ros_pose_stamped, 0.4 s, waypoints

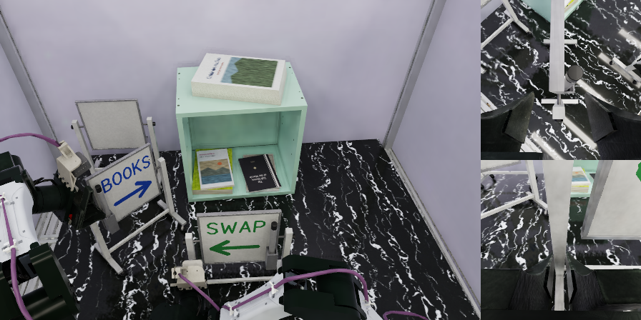R 225 113 93, 100 -3 -7, -3 -100 1, 16. L 344 344 230, 55 -65 -53, -76 -65 1, 76. Camera -261 44 926, 73 -6 -68, -9 -100 0
right_pose: {position: {x: 0.2254, y: 0.1132, z: 0.0931}, orientation: {x: 0.733, y: -0.007, z: 0.680, w: 0.011}}
right_gripper: {position: 0.0156}
left_pose: {position: {x: 0.3441, y: 0.3444, z: 0.2304}, orientation: {x: 0.795, y: -0.362, z: 0.440, w: 0.208}}
left_gripper: {position: 0.0764}

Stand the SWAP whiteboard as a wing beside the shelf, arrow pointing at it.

right_pose: {position: {x: 0.2720, y: 0.0488, z: 0.0952}, orientation: {x: 0.734, y: -0.026, z: 0.678, w: 0.040}}
right_gripper: {position: 0.0000}
left_pose: {position: {x: 0.3432, y: 0.3428, z: 0.2307}, orientation: {x: 0.795, y: -0.361, z: 0.439, w: 0.211}}
